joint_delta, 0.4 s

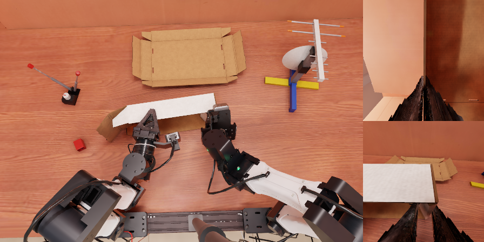R joints 46 82 26 23 35 20, 316 -69 124, 91 11 -41, 12 -99 1, 20. L joints -36 89 5 85 -25 91, 310 119 170, 99 -17 1, 1 0 -100, 3. Camera 38 30 885, 33 0 -95, -3 -100 -1

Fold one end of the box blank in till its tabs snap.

R472529526517503495499 L483502484490534484497
